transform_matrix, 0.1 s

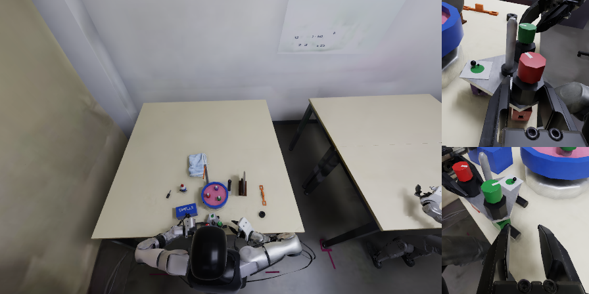R 189 -84 64, 53 76 -38, 80 -60 -7, 29. L 179 44 53, 17 -97 -20, -98 -18 3, 29. Camera -65 -41 1072, 62 1 -79, 0 -100 -2
right matrix: 0.278 0.800 0.531 0.189 0.272 -0.596 0.756 -0.084 0.921 -0.066 -0.383 0.064; gripper: 0.029
left matrix: 0.069 -0.982 0.174 0.179 -0.186 -0.184 -0.965 0.044 0.980 0.035 -0.196 0.053; gripper: 0.029

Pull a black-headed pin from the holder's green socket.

right matrix: 0.241 0.853 0.462 0.218 0.321 -0.520 0.792 -0.114 0.916 -0.043 -0.399 0.062; gripper: 0.028
left gripper: 0.000
